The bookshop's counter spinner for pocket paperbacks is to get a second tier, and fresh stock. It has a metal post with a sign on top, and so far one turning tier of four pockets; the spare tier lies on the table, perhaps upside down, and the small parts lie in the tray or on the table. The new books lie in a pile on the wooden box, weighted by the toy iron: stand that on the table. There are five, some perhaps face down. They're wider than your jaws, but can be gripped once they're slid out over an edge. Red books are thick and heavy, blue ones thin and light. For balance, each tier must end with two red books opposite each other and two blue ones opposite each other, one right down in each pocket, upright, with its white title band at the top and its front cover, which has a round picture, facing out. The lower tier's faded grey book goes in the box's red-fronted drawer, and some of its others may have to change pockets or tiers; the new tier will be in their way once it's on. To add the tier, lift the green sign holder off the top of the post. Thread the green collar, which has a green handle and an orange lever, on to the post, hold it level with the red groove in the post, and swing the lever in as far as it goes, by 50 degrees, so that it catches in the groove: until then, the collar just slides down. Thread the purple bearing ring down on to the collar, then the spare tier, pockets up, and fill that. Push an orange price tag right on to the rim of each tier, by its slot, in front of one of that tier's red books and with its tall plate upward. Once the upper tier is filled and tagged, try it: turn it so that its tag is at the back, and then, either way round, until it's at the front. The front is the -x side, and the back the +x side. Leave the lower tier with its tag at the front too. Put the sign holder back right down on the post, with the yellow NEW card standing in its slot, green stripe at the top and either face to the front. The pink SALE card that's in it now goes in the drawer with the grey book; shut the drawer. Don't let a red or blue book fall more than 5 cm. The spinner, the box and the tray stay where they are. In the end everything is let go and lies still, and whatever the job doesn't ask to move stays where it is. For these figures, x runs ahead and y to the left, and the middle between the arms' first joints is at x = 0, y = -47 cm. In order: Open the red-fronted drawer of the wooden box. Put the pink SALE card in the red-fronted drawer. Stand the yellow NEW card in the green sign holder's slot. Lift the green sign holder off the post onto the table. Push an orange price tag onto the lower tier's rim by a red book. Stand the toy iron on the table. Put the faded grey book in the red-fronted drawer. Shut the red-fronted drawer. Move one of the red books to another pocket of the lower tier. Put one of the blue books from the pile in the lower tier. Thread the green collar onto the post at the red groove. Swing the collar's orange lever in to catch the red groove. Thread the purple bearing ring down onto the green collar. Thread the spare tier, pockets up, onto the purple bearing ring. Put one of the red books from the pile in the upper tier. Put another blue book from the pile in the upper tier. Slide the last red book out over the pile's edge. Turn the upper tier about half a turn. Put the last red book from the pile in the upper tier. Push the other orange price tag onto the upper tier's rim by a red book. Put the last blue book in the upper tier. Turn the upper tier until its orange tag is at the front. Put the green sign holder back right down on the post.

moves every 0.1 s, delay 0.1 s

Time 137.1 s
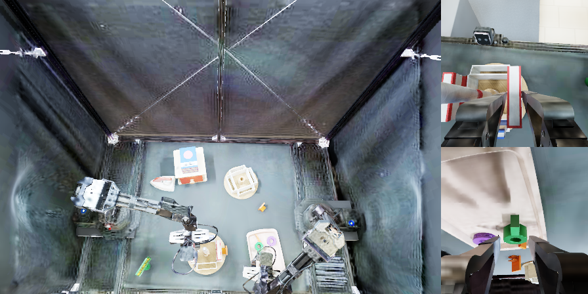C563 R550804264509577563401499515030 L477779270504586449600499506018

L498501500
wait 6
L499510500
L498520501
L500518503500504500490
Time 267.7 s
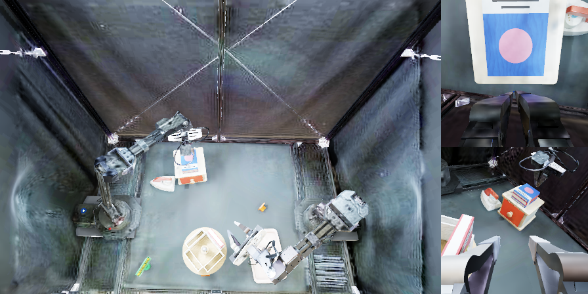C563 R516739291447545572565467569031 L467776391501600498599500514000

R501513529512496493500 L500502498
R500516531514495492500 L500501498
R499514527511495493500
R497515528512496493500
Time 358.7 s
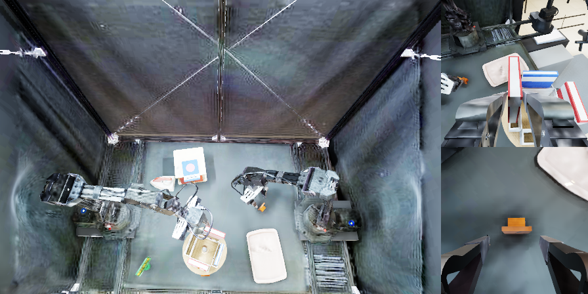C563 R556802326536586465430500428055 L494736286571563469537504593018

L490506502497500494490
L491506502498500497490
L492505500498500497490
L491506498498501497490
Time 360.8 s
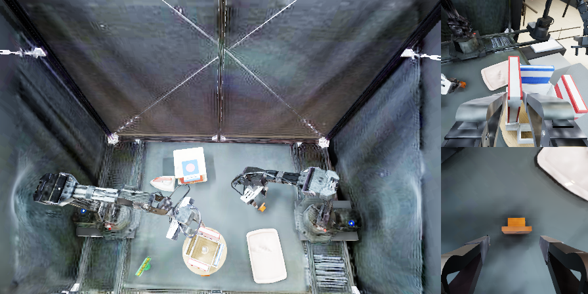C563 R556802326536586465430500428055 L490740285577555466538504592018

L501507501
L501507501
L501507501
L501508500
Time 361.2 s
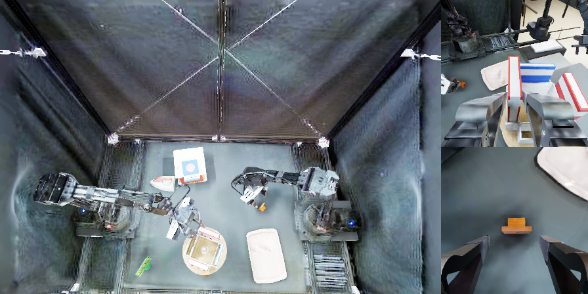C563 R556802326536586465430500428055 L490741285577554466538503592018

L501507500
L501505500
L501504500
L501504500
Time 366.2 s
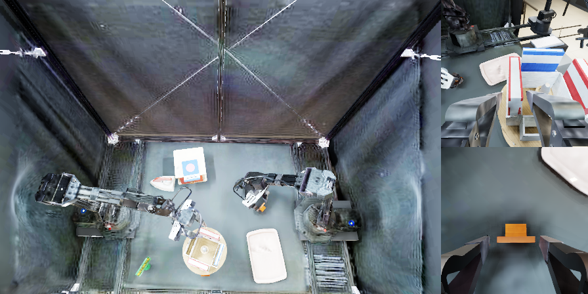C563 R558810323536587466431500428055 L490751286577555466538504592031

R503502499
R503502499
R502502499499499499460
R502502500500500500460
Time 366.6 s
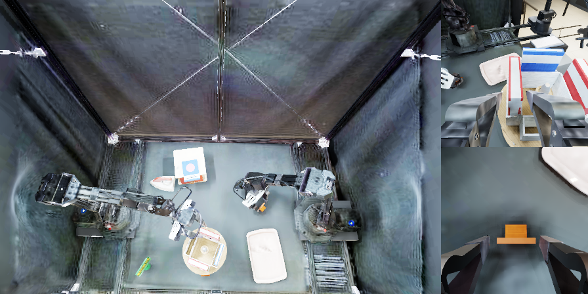C563 R558810323536587466431500428048 L490751286577555466538504592031

R501501499500500500460
R501501500500500500463
R500500500500500500463
R500500500500500500463
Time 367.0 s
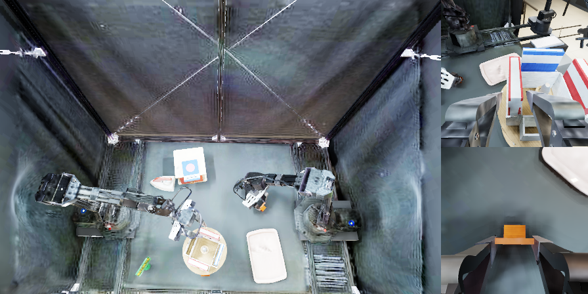C563 R558810323536587465431500428037 L490751286577555466538504592031

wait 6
R500489499 L490493504
R501477499 L480487509
R496463499500507500490 L482475509502501499500
R491456499501513501490 L489471508505502499500
R481456500501518502490 L495473507510504497500
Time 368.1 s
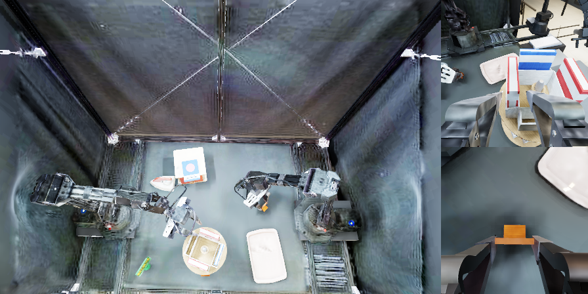C563 R559804322537586463428501430037 L485746287576555466540503592031

R474458500501519503490 L498476507514506494500
R477468501501514503490 L499484506512505495500
R473471500501514503490 L498490507513506496500
R467471499501517503490 L496493510515506497500
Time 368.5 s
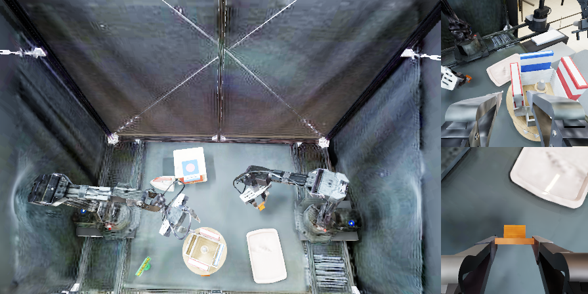C563 R553792320529586458416501446037 L484740289576557469545489588031

R471474499501514503490 L496494509513505498500
R468475497501513503490 L496497511513505499500
R463475496501515503490 L495502512515506500500
R468479495500513503490 L496502511513504500500
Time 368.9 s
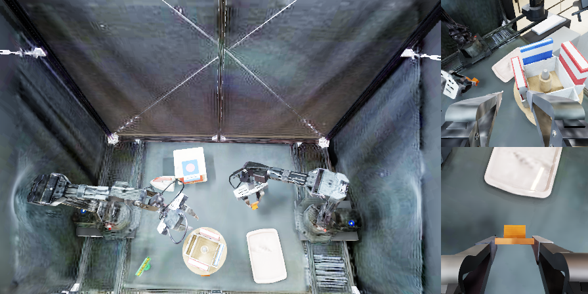C563 R543785320520587454407501463037 L482740292574561473552474581031

R467482494500513502490 L497503512514504500500
R463481493500516502490 L497505511515506501500
R467484493500512502490 L497503509513506501500
R466484491500513502490 L497505508513506502505
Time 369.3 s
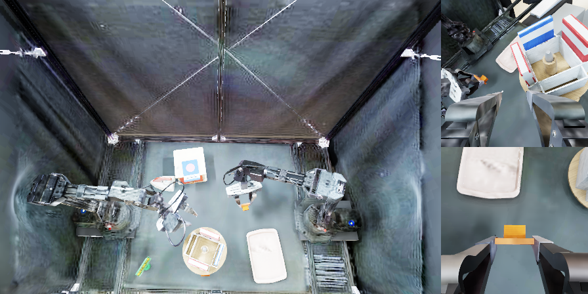C563 R533780317511587451402501480037 L481743296571567479558461572031

R462483490501515502490 L497507509514506503505
R467485492501513503490 L498507507512505503500
R466486489501513503490 L498507507513506503500
R462486487501515502490 L498508507515508503500
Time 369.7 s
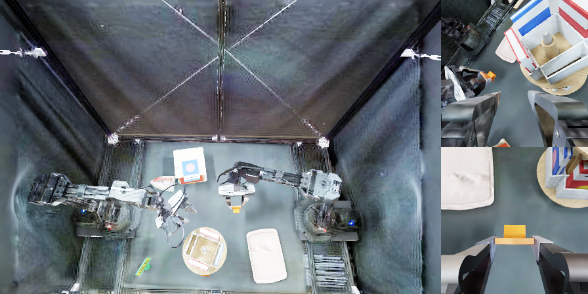C563 R522777313503587451400501497037 L479745299567572485564453561035

R467486488501513503490 L498507506513506503500
R468486484500513503490 L498507507513506504500
R465486481500515503490 L498508508514507505500
R470488483501513503490 L499507507512506504500
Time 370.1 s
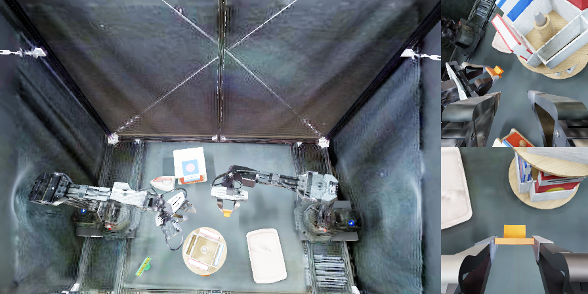C563 R512774309494587452401501515037 L478749302563577493571447547035

R472489477501513503490 L498508506512506504500
R473489473501515503490 L498509507514508505500
R477490476500512503490 L499507506512507504500
R486491485500506503490 L498508507513507505500
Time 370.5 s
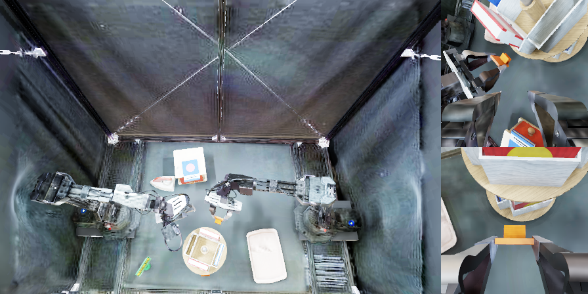C563 R504773300485588454405501532037 L477752304558582500577445532035

R491491497500503503490 L498510508515508506500
R493492503501502503490 L497512509517510508500
R495492502 L497511510518510508500
R495492502 L497511510518510508500
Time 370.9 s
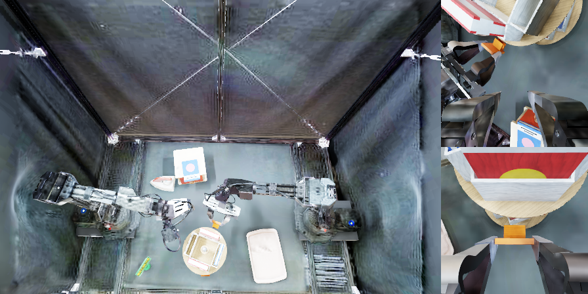C563 R502773297483588455406500534037 L475756307551585510584448513035

R496492502 L497512510518510509500
R496492502 L497513511518510509500
R497494501 L497513511518510510500
R499496501 L496514510518510510500
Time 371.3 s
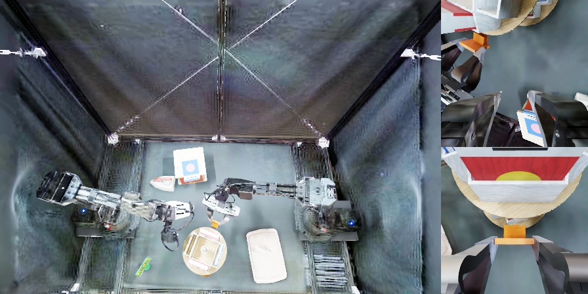C563 R501772297482587455406499535037 L474759310545587521589455494035

R500497501 L495514511519510511500
R500497501 L494515511519509512500
R500497501 L494515511518509512500
R500498501 L494516512518509512500
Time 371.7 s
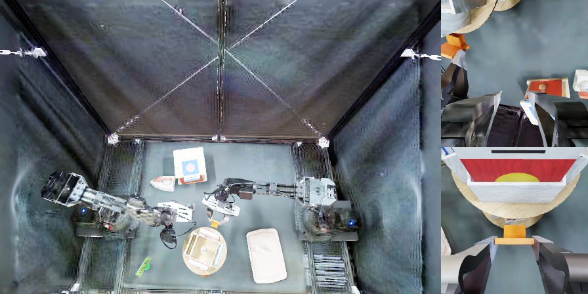C563 R501772297481587455406498535037 L474763314538585536592471472035

L494515512518510512500
L494515512519510513500
L493515512519509513500
L493514512519509514500
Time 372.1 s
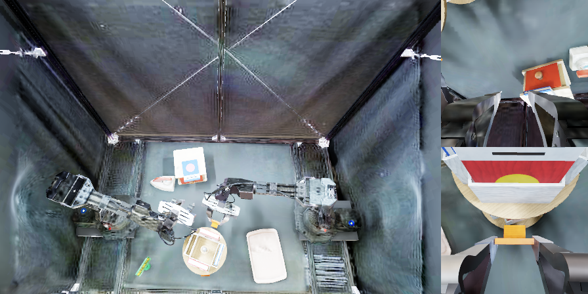C563 R501771297481587455406498535037 L473768317532581549590491458035

L494513512519509514500
L494512512518509514500
L494512513518509514500
L494512513519508514500
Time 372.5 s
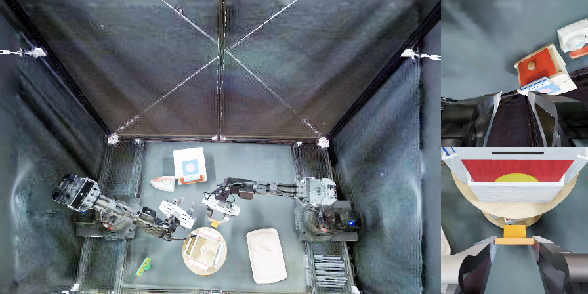C563 R501771298481587455406498535037 L472772321526574562585514448035

L494512513519508514500
L494511513519509515500
L494510513519509515500
L494509513519508516500
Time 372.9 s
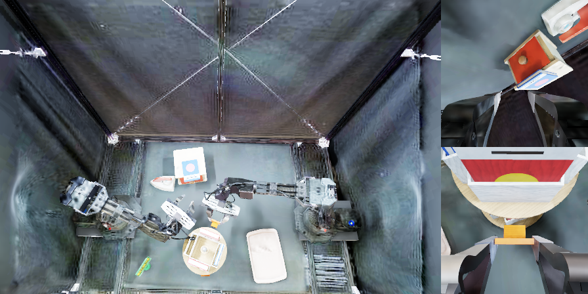C563 R501771298481587455406498535037 L471775324522563574575537446035

L494509513519508516500
L494509513519508516500
L494508513519507516500
L495508513519507516500
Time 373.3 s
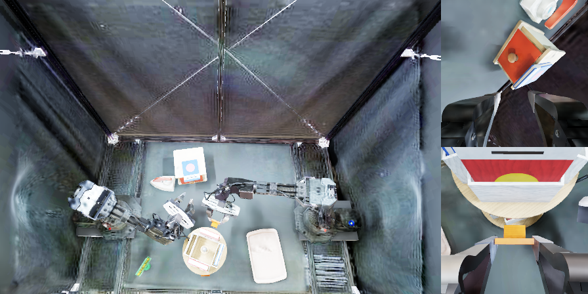C563 R501771298481587455406498535037 L470779328520551584562560449035

L495508513519507516500
L495507514519507517500
L495506514518507517500
L495505514518507517500
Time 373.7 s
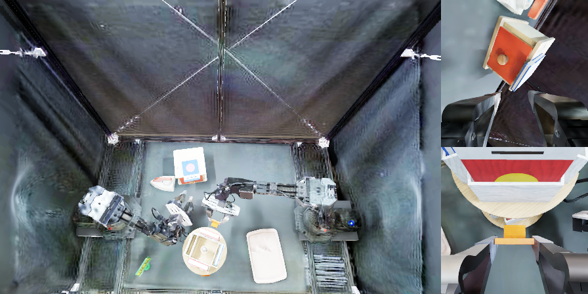C563 R501771298481587455406498535037 L470782332519537591546579459035

L495505515519506517500
L495505516519506518500
L495504518519505518500
L496503519518504517500
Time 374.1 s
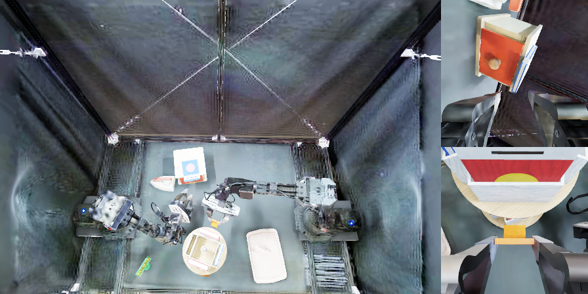C563 R501771298481587455406498535037 L470784335521522595527592472035

L496501518516503515500
L495501515514503513500
L495499513512502511500
L496498512511502510500
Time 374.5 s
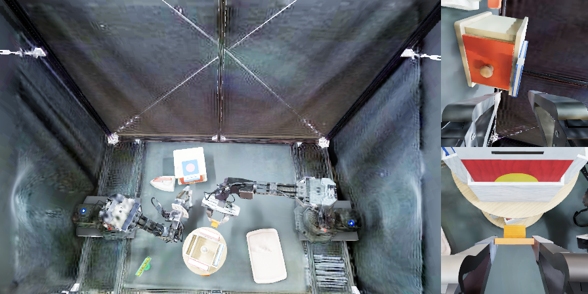C563 R501771298481587455406498535037 L471785339523511597512598486035

L496498513511501510500
L496498513511501511500
L495498511508501509500
L494498508505500506500
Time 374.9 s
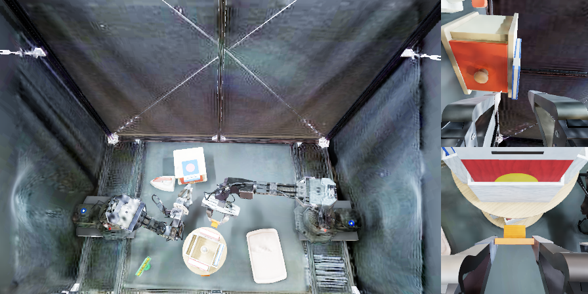C563 R501771298481587455406498535037 L471786342525503597503600496035

L494498505504500504500
L494498504503500503500
L494498504503500503500
L494497504503500503500
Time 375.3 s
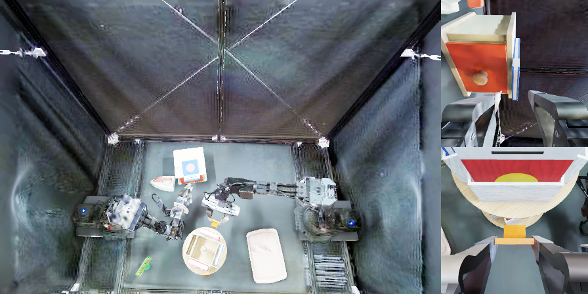C563 R501771298481587455406498535037 L471786343525502597502600497035

L495498504502499502500
L497498502
L498499501
hold
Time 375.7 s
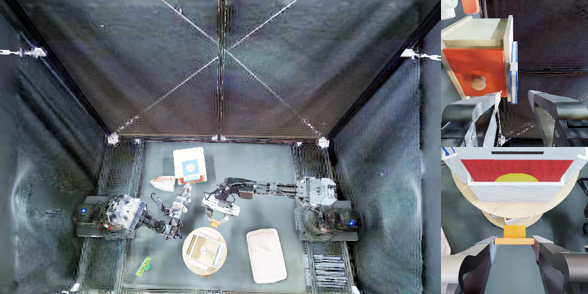C563 R501771298481587455406498535037 L470785344525501597500600499035

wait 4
R498499497
R497498495499500501490
R497499494
R497499494
R497500493
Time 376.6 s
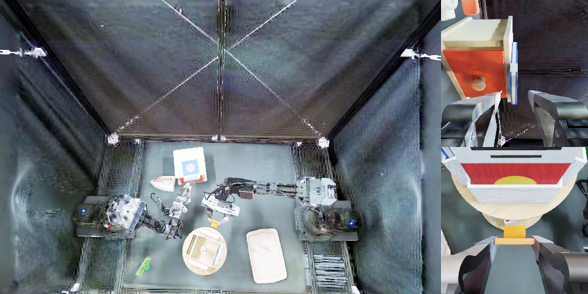C563 R500771297480587455407498536037 L470785344525501597500600499035

R497501493
R497501494
R497502494
R497503494
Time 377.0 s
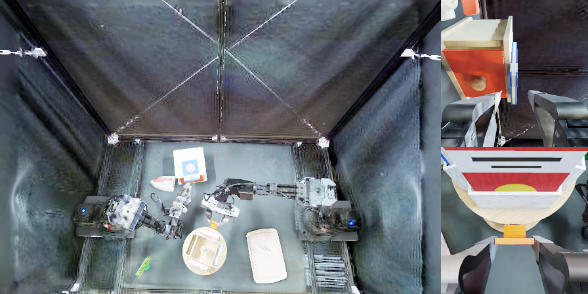C563 R500770296480587455407497536037 L470785344525501597500600499035

R498504493
R498505494
R499505495
R499505495
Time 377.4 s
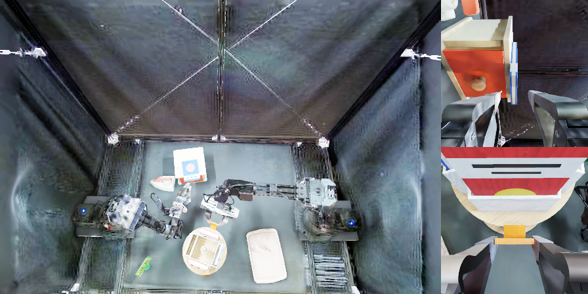C563 R499770295479587455407497536037 L470785344525501597500600499035

R499505495
R499504495
R500505495
R499503497
R499502499
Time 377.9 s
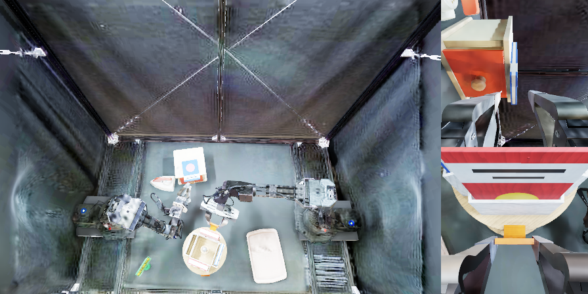C563 R499770294480587454406497535037 L470785344525501597500600499035

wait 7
R500500500
R500500500
hold
hold
R499499497
R497499495499499501490
R497499494
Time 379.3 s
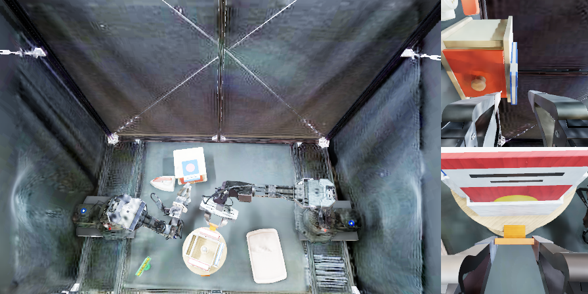C563 R499771294480587454407497536037 L470785344525501597500600499035

R497499494499498501490
R498500494
R498500495
R499500496
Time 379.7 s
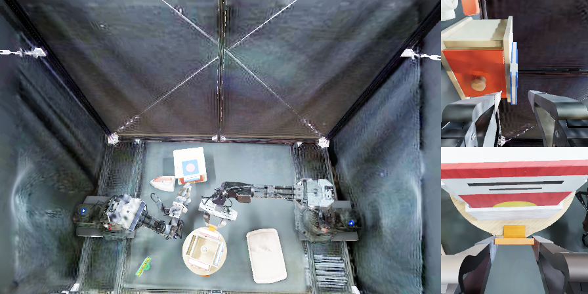C563 R498771293480586454406497535037 L470785344525501597500600499035

R500500496
R501500496
R500500496
R500500497
R500500497
R500500498
